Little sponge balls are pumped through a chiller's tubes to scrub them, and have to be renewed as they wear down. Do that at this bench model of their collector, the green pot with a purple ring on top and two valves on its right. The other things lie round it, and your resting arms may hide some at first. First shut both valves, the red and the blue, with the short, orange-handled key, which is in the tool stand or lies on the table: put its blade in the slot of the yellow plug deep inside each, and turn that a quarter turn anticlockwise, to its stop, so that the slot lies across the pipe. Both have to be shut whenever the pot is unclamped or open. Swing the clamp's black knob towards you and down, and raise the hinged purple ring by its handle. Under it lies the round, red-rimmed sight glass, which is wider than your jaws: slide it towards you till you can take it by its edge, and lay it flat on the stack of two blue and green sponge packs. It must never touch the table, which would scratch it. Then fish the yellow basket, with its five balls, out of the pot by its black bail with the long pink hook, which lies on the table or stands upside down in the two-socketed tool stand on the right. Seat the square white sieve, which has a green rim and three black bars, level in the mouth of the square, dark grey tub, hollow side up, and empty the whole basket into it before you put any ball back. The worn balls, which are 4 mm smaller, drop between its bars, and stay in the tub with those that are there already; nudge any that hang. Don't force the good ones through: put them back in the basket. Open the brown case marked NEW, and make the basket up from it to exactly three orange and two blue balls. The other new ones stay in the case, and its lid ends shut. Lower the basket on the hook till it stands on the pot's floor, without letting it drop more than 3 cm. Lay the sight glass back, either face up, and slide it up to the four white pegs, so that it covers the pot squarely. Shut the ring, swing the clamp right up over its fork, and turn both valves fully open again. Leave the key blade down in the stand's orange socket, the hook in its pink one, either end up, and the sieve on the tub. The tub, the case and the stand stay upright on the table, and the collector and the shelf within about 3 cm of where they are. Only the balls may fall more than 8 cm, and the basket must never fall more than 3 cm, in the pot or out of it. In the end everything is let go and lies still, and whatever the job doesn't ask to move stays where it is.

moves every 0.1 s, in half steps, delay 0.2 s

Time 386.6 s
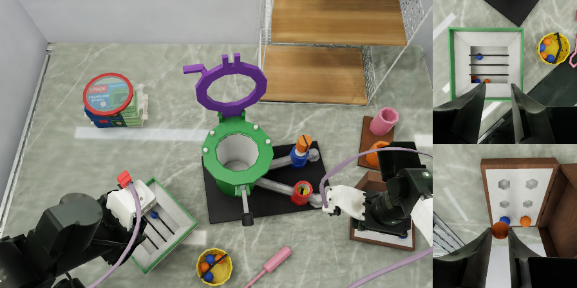C565 R578694292498600504522497598020 L456665285551571548569499427031

R404498470511534521500
R402498474513536521500
R401496480516538523500
R399496485518538523500
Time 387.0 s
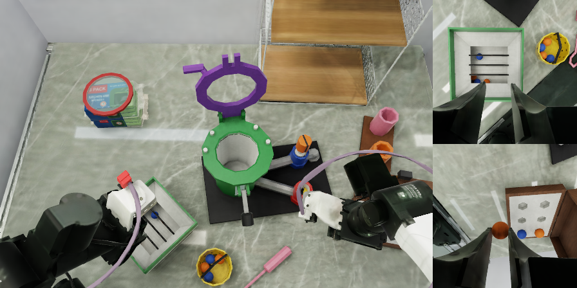C565 R564692286493599508529495596020 L456665285551571548569499427031

R399496487516538525500
R399496489518540525500
R401494490518540525500
R424496499515534521500
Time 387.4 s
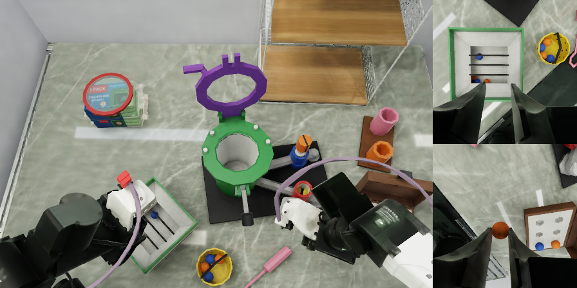C565 R548691281486598514539493592020 L456665285551571548569499427031

R424494499516534523500
R418492499516534523500
R403490494516534525500
R416492497514528523500
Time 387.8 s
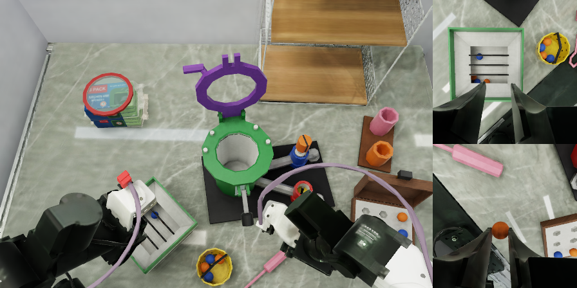C565 R539691278482597519548492587020 L456665285551571548569499427031

R412490504514532525500
R404484504516532527500
R390480499518532529500
R402476504518526529500
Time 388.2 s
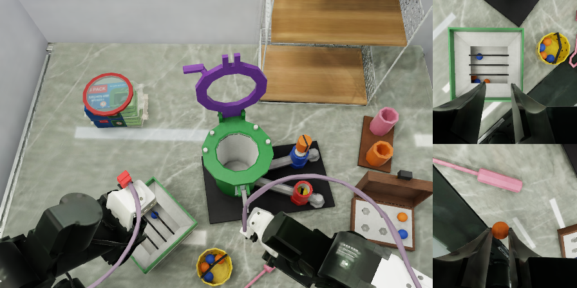C565 R530691273480595523556492583020 L456665285551571548569499427031

R400474507518530531500
R396472505518532531500
R390472501518532531500
R402474500514526529500
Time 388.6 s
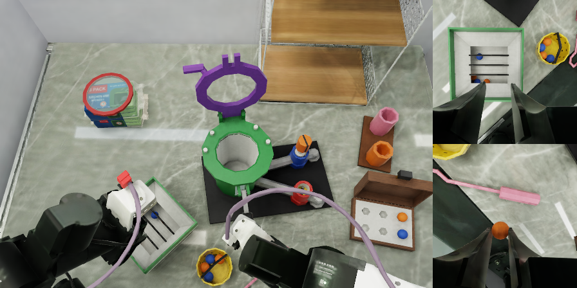C565 R520691270477593529562491578020 L456665285551571548569499427031

R414476506512526529500
R424476505510522527500
R426476503510520525500
R430478501510516523500
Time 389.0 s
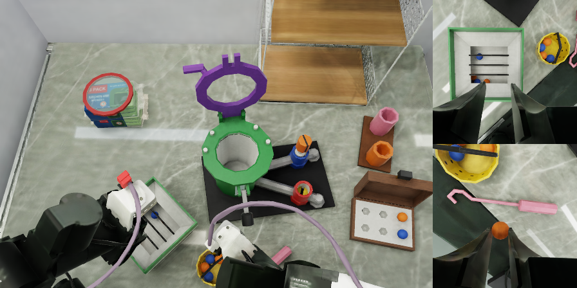C565 R510691267475591534569492572020 L456665285551571548569499427031

R438478502509514521500
R442478506507514522500
R446478508507512522500
R446478508507510522500
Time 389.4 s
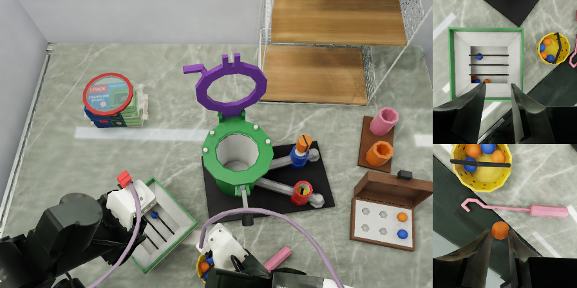C565 R505691265475590536572493569020 L456665285551571548569499427031

R446478506507510520500
R448478505507510520500
R452478507507508520500
R461478511507508518500
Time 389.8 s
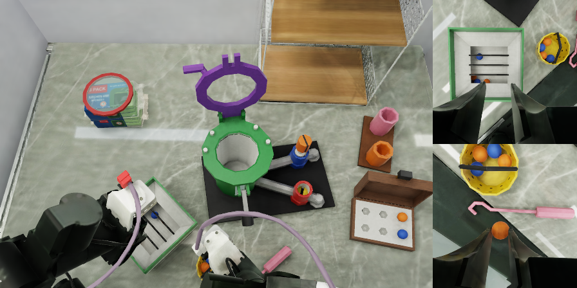C565 R502691264474589537574494567020 L456665285551571548569499427031

R463478512507506518500
R465478512507506518500
R465480512507506518500
R465480512507504516500
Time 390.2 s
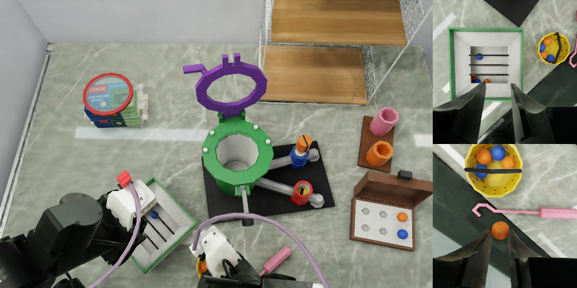C565 R501691264474589537575495566020 L456665285551571548569499427031

R469480512507504516500
R474484508505502512500
R486494505502502506500
R496498500
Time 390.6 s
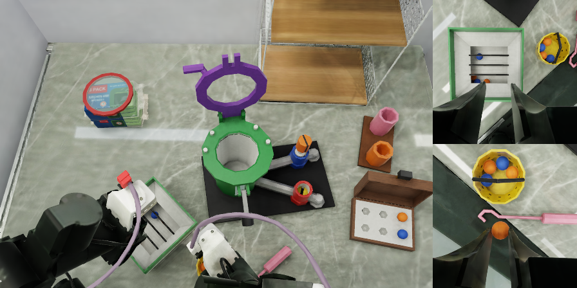C565 R498689265470587540576497565020 L456665285551571548569499427031

hold
R504502500
R504502500
R504502500
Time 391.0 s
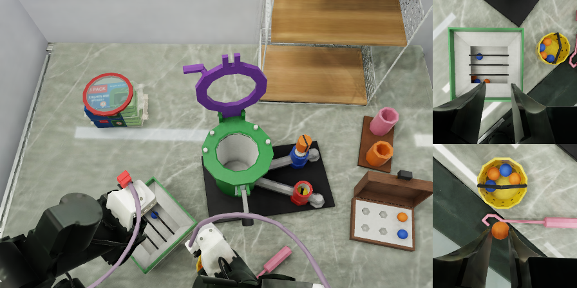C565 R496688265468586541577498564020 L456665285551571548569499427031

R504502500
R504502500
R504502500
R504502498
R504502498
R504502498
R504502500
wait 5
R486512507500498504500
R471522514501498508500
R471522514501498508500
R475534518500498506500
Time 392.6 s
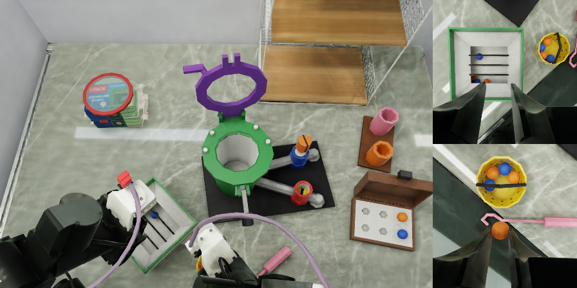C565 R496689265468585541577498564020 L456665285551571548569499427031

R485538521
R493538520
R493538518
R491532515500498500500
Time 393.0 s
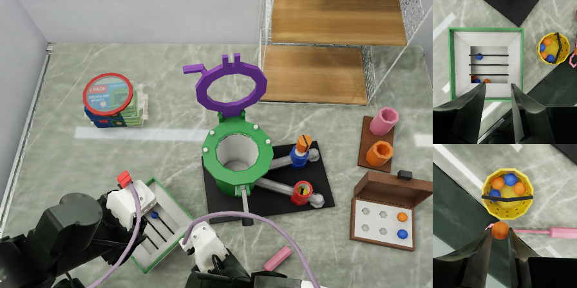C565 R493692267466585541577500564020 L456665285551571548569499427031

R491530513
R497530512
R501528512500500498500
R505528512
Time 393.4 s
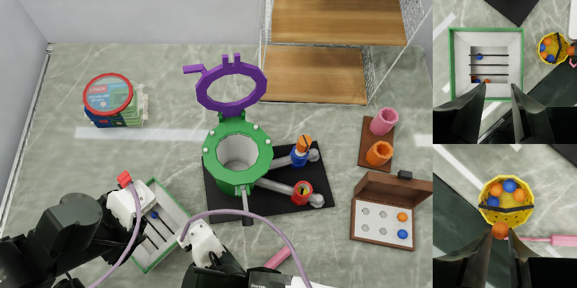C565 R491696269467585541577499564020 L456665285551571548569499427031

R507530510498500496500
R507526510
R507520508
R506516506500498500514
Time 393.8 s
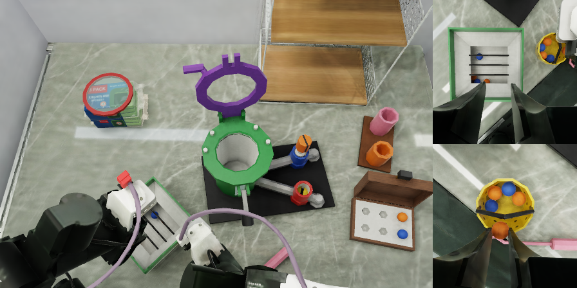C565 R491697270468585541577499564020 L456665285551571548569499427031

R506514504500498500509
R506514504500498500507
R506512504
R504510502
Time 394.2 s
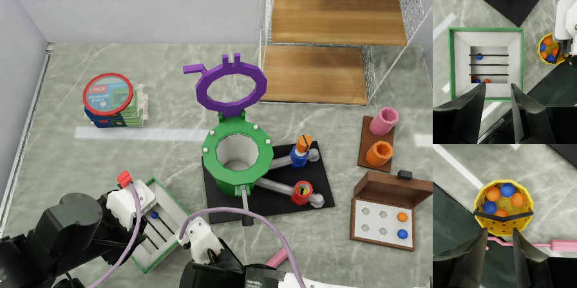C565 R491698270468586541577498564031 L456665285551571548569499427031

R502504502
hold
hold
hold
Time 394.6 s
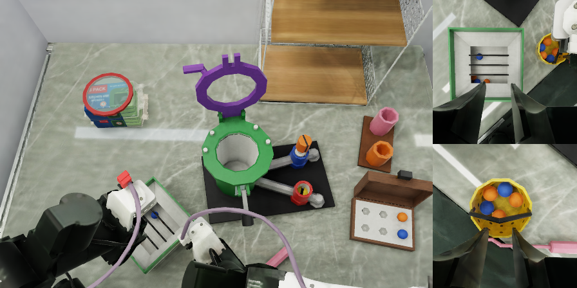C565 R492700271468586540576498565030 L456665285551571548569499427031

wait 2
R517476487500500496500
R534454476500502494500
R550418465498502496500
R557386458498506500500
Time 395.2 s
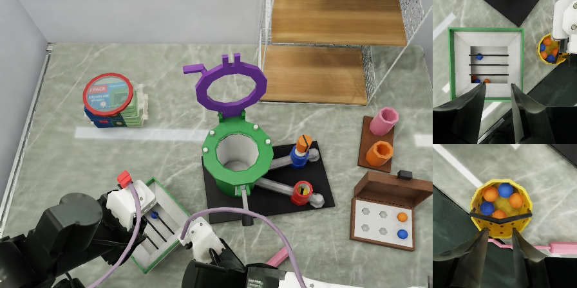C565 R493700270469586540576498565030 L456665285551571548569499427031

R565394480496514502514
R578422505494522500514
R596460528491528493510
R578482525491522491500
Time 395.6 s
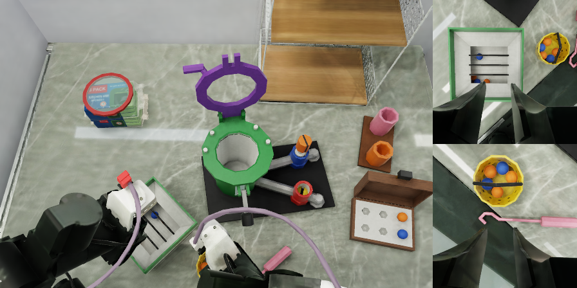C565 R499686266467586539576500565038 L456665285551571548569499427031

R576490521491520491500
R577492519489518493500
R592490528488522493500
R573490519490516495500
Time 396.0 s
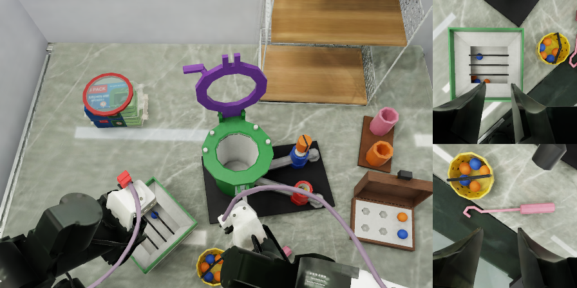C565 R511682272473587541584501554044 L456665285551571548569499427031

R571490515489514493500
R571494515489512493500
R586492524487516491500
R569492518491512493500
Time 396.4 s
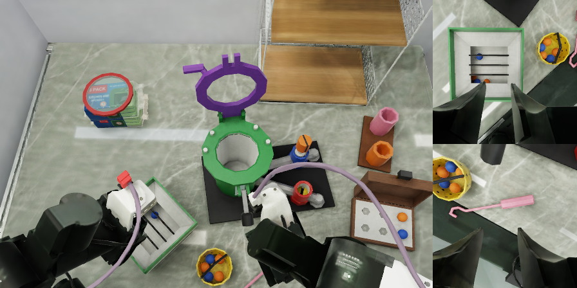C565 R520679277477588541590503544044 L456665285551571548569499427031

R567490514489510493500
R567490514489508493500
R582486527488514495500
R563484518492510497500
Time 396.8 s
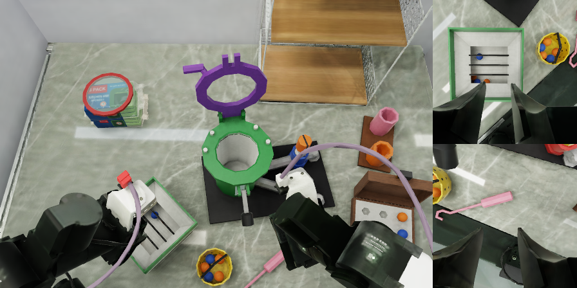C565 R531678282483590540594503535044 L456665285551571548569499427031

R557478516492508499500
R555472518492506499500
R568468532492512501500
R554472527494510498500
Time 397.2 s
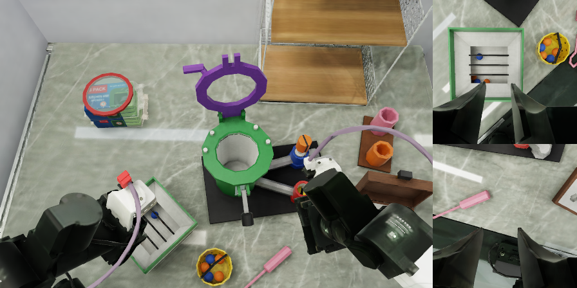C565 R542678287489592537597502524044 L456665285551571548569499427031

R552478523492506499500
R554480523490506497500
R568474534490512499500
R554476527492510499500
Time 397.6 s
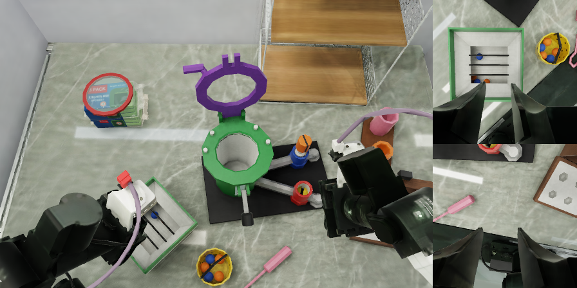C565 R552675292493593536599502515044 L456665285551571548569499427031

R550476525492506499500
R552478525492506499500
R566474534490512501500
R554478527492510501500
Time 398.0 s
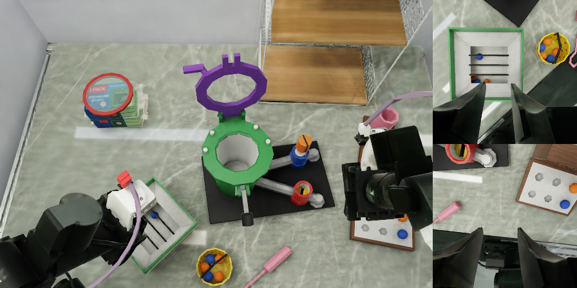C565 R563673298497594533600501505044 L456665285551571548569499427031

R552478525492508501500
R552478525490508501500
R566474534490514501500
R554480529492512501500
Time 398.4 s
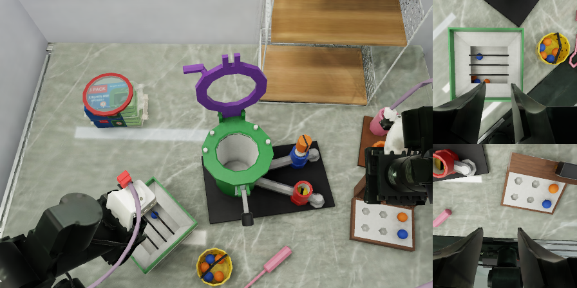C565 R573671302501595531600500496044 L456665285551571548569499427031

R548482527492510501500
R546482527494510500500
R550478535496512500500
R548484533496512500500
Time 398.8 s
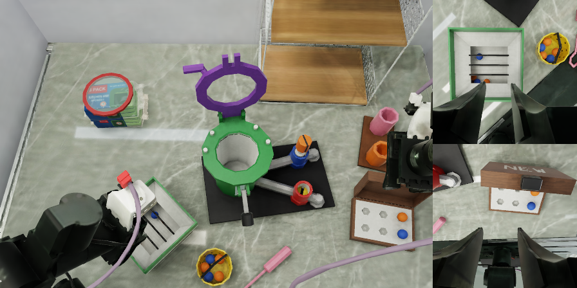C565 R583669308504596528599499487044 L456665285551571548569499427031

R533488520496508500500
R519498513494504500500
R511506507
R506514506
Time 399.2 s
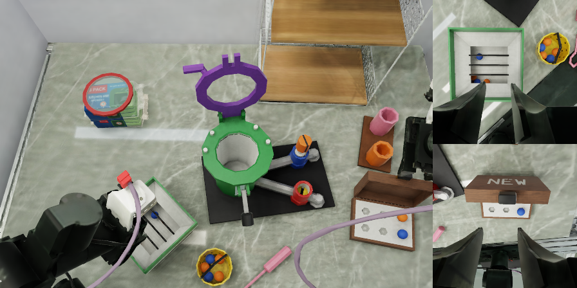C565 R590668313507596527598499480044 L456665285551571548569499427031

R506514506
R509516507496502500500
R507522508
R506526506494502502500
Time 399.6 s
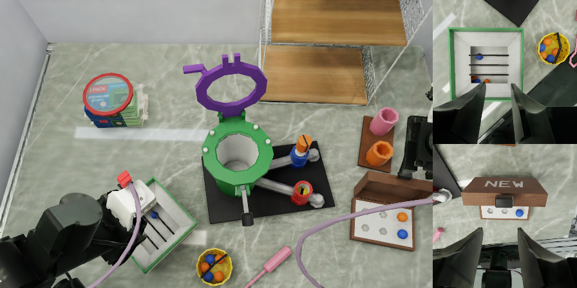C565 R591669314507596526598499480044 L456665285551571548569499427031

R504526506494502502500
R504518504
R502512504
R500510502
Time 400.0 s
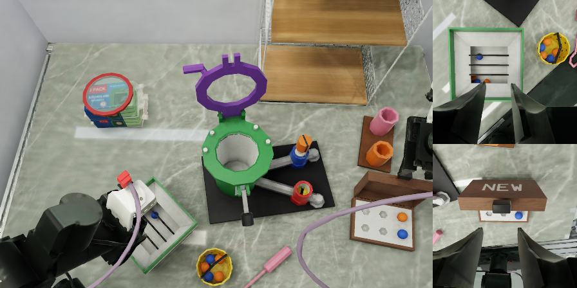C565 R592672314507597525598499479044 L456665285551571548569499427031

R500510500
R500508498
R500508498
R500506498
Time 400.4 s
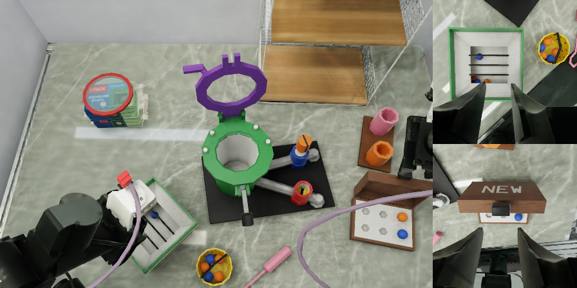C565 R593672315507597525598499479044 L456665285551571548569499427031

hold
hold
hold
hold
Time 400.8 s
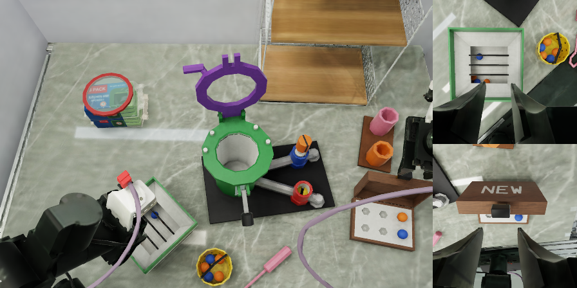C565 R593673315506597523598499479044 L456665285551571548569499427031

R503512508502500500500
R505522516504500498500
R505526520506500498500
R505524522506500498500
R503520522506500498500
R503520518
R501516514
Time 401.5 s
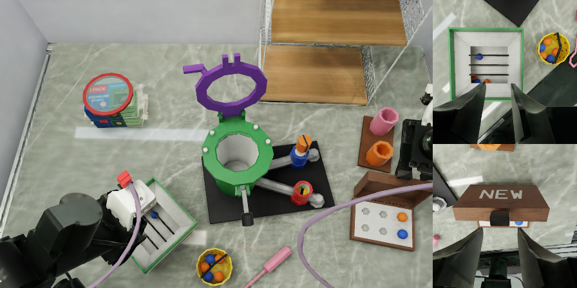C565 R593677316506597523598499479044 L456665285551571548569499427031

R501516512
R501514510502500500500
R499516508
R498514506
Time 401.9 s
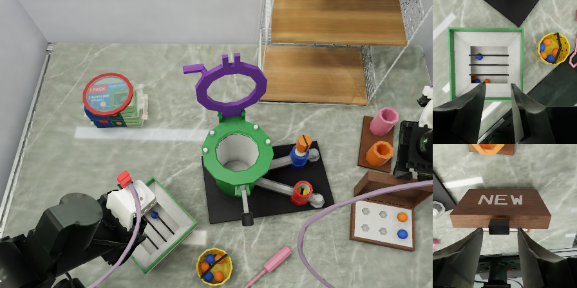C565 R593680316506597524598499479044 L456665285551571548569499427031

R498508506
R499502508
R499498510502500500495
R499498508502500500495
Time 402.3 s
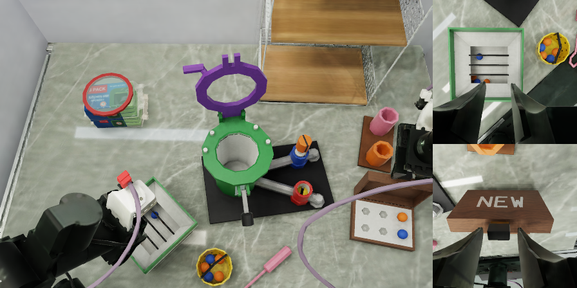C565 R593682316506597523598499479044 L456665285551571548569499427031

R499498508502500500495
R499496508502500500495
R499494508504500500495
R498494506502500500495
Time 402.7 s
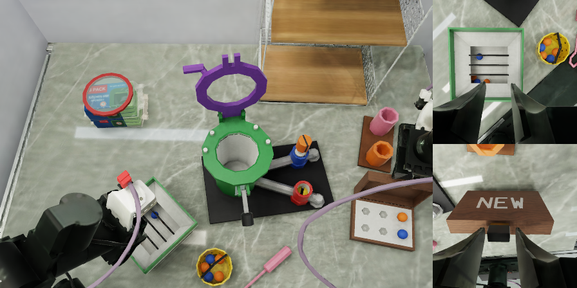C565 R593683316506597522598499479038 L456665285551571548569499427031

R498494506502500500495
R500496506502500500495
R500494504502500500495
R500494504502500500495
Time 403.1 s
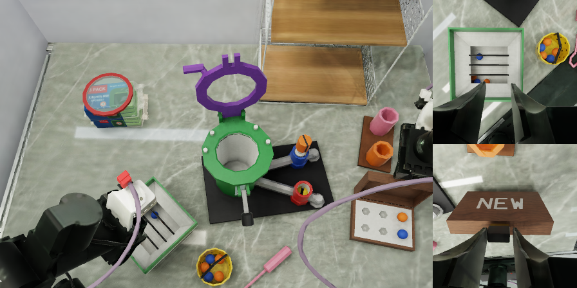C565 R593683317506597523598499479031 L456665285551571548569499427031

R500496504502500500495
R502496504502500500495
R502498502502500500495
R502496502502500500495
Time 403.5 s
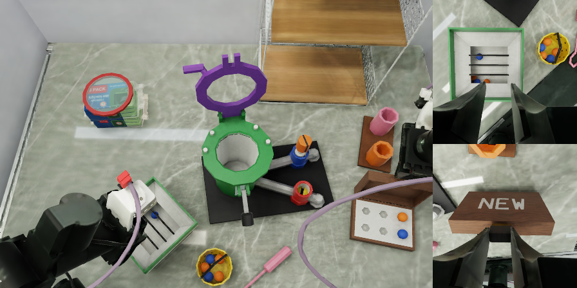C565 R593682317506597523598499479026 L456665285551571548569499427031

R500498502502500500495
R500498502502500500508
hold
hold
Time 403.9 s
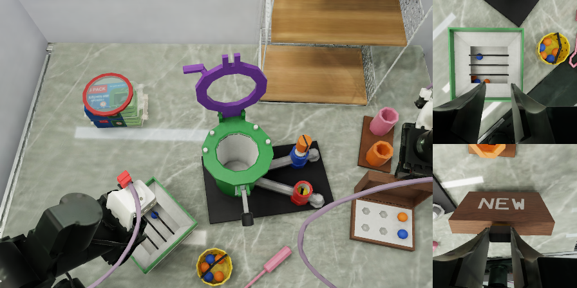C565 R593682317506597523598499479026 L456665285551571548569499427031

hold
R494494474
R489492449
R483494423
R480498403
R479512397
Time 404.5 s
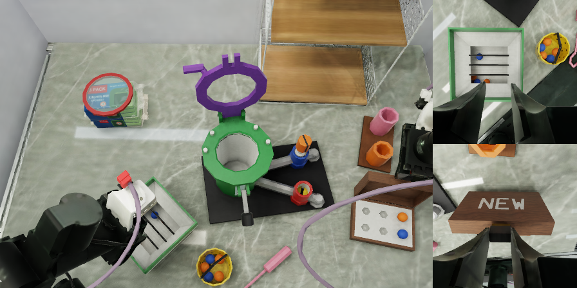C565 R593682315506597525598499479026 L456665285551571548569499427031

R481526397494500500500
R481544399492500501500
R482554401492500501500
R484568409490500503500
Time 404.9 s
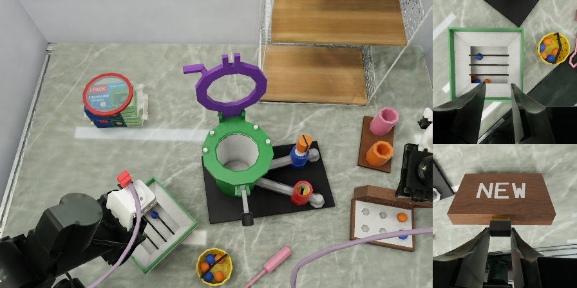C565 R590681304508595529598499479026 L456665285551571548569499427031

R487576417492500503500
R489586429492498503500
R492590440
R498566464
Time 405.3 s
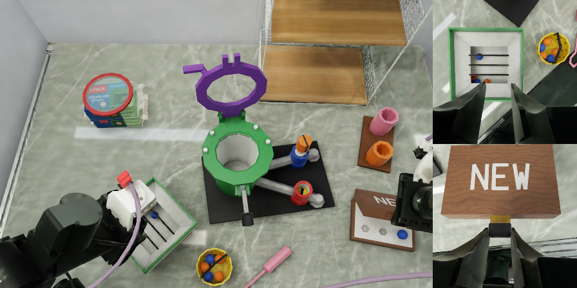C565 R587688292508596528597499478026 L456665285551571548569499427031

R500562474
R501556482
R501560480500500498500
R501548484
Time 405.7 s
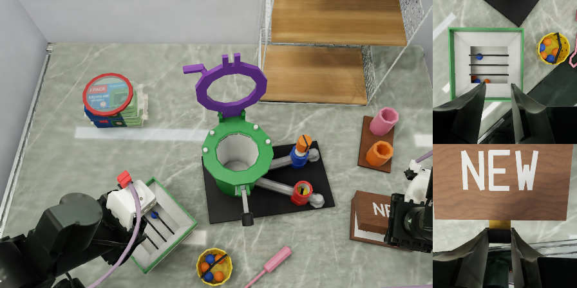C565 R586697285506596526598499478026 L456665285551571548569499427031

R501542490
R503540492
R503538492
R501534492
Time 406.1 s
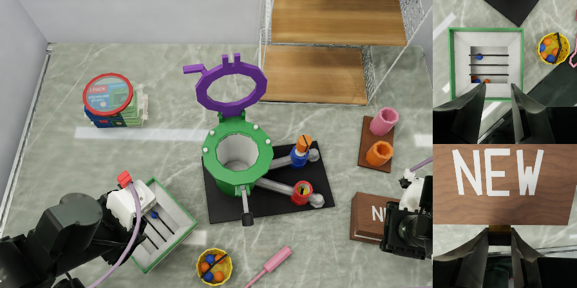C565 R586702283507597525598499478026 L456665285551571548569499427031

R501532490498498500500
R499532488
R499532486
R499532484496500500500
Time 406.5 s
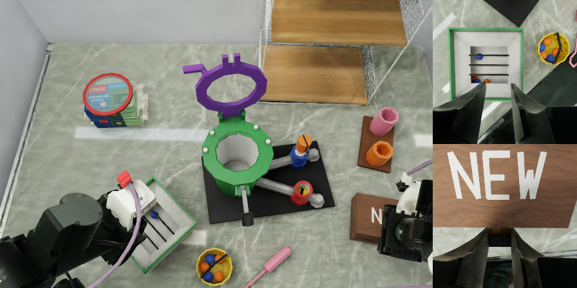C565 R585705282507596525598499478026 L456665285551571548569499427031

R499526486
R499522486
R499520486
R499520486
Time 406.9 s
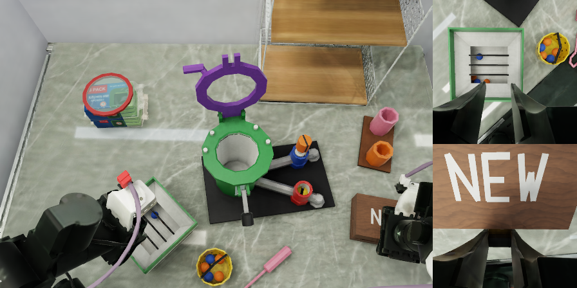C565 R585707282507596526598499478026 L456665285551571548569499427031

R499520486
R499520486
R499516486
R499510488
R497506488
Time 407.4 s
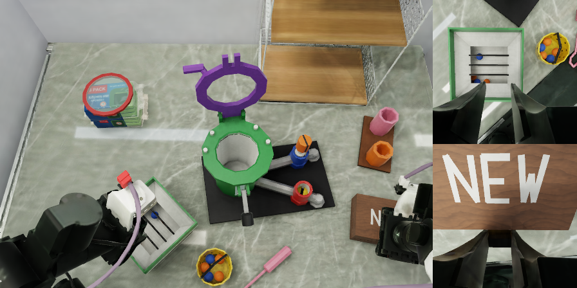C565 R585708282507596526598499478026 L456665285551571548569499427031

R497504490
R497504490
R497504490496498500530
R499502492496500500530
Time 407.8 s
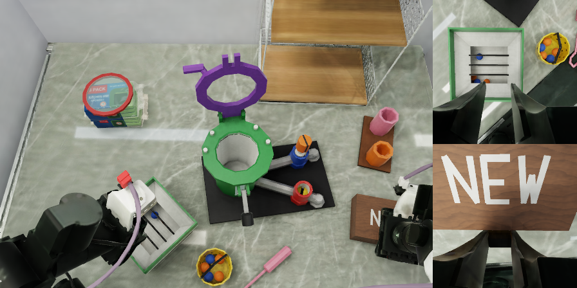C565 R585709282507596526598499478026 L456665285551571548569499427031

R497500492496500500524
R500496496
R497490492496500502500
R495486486
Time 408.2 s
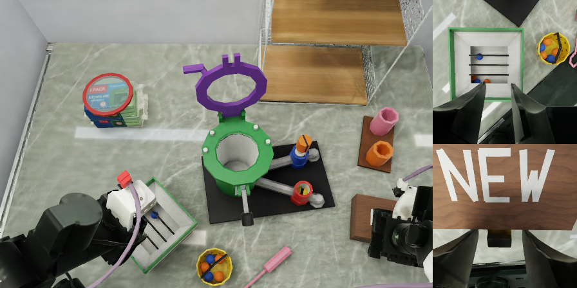C565 R585710280506597525598499479055 L456665285551571548569499427031

R499454478496502498500
R502420476498502494500
R477404483498512496500
R451404493498520498500
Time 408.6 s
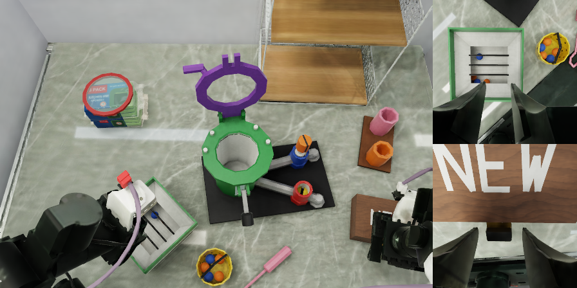C565 R584709277505598521598499478055 L456665285551571548569499427031

R419440491490528505500
R403466488487536511500
R405478492487546511500
R408480498489552511495
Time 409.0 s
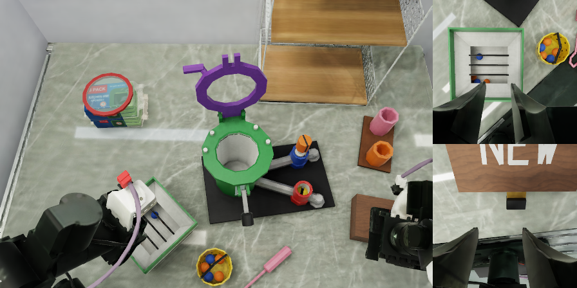C565 R577698277507598520597498477055 L456665285551571548569499427031

R406476506491554511495
R404476510493554511495
R402476510491554511495
R400478511491554513495
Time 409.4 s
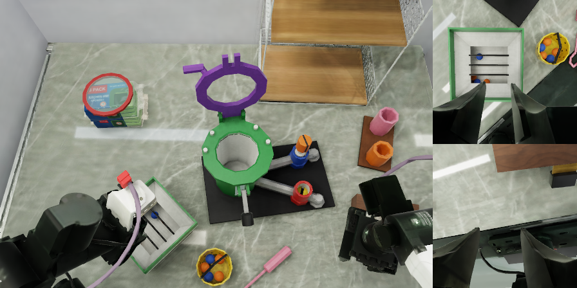C565 R561697275504599509593500462051 L456665285551571548569499427031

R400478509491552513495
R396478509491552515500
R392478511491550515500
R390478511491550517500
